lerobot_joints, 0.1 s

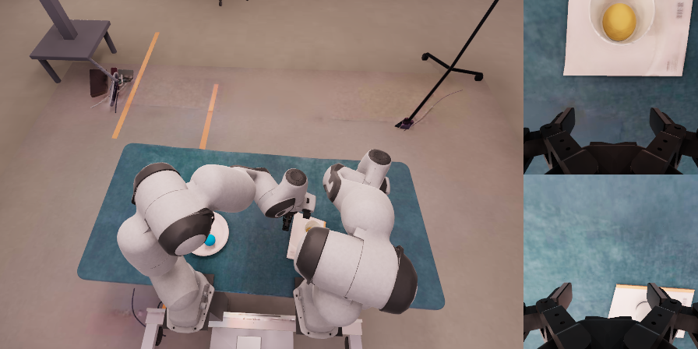R joints -28 -27 6 -164 4 137 26, 314 -380 179, 0 0 -100, -99 12 0, 85. L joints -52 3 -2 -144 1 147 0, 272 -129 117, 1 1 -100, -98 19 0, 85. Camera -198 -39 1205, 53 2 -85, 4 -100 0
{"right_j1.pos": -27.9, "right_j2.pos": -27.2, "right_j3.pos": 6.3, "right_j4.pos": -164.1, "right_j5.pos": 4.3, "right_j6.pos": 137.1, "right_j7.pos": 26.4, "right_grip.pos": 100, "left_j1.pos": -52.5, "left_j2.pos": 3.2, "left_j3.pos": -1.9, "left_j4.pos": -143.5, "left_j5.pos": 1.0, "left_j6.pos": 146.7, "left_j7.pos": 0.5, "left_grip.pos": 100}

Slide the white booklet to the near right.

{"right_j1.pos": -27.9, "right_j2.pos": -27.2, "right_j3.pos": 6.3, "right_j4.pos": -164.1, "right_j5.pos": 4.3, "right_j6.pos": 137.1, "right_j7.pos": 26.4, "right_grip.pos": 100, "left_j1.pos": -52.3, "left_j2.pos": 2.9, "left_j3.pos": -1.9, "left_j4.pos": -143.2, "left_j5.pos": 0.6, "left_j6.pos": 145.9, "left_j7.pos": 0.9, "left_grip.pos": 100}
